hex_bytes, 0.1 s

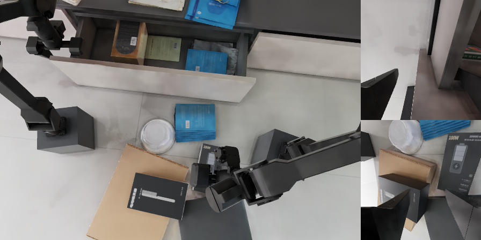R 91 719 2, -42 90 11, 90 43 -7, 49. L -426 793 428, -2 99 -13, 100 2 0, 85. Camera 970, 1 97 23, 100 -1 0

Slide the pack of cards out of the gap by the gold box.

80080080080080080069C83180480580080080000E
